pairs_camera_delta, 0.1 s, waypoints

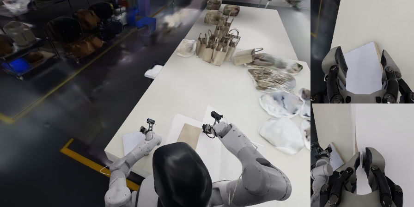R 354 181 1021, -17 9 98, 84 54 10, 8. L -99 239 1296, -36 -15 92, 85 36 39, 69. Camera 1230, 0 -66 -75

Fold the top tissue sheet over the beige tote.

R: position x=+0 y=-1 z=+0 rotation rx=+0.1 ry=+0.1 rz=+0.0 grip=-8 | L: position x=+0 y=+0 z=+0 rotation rx=+0.4 ry=+0.3 rz=+0.7 grip=+1
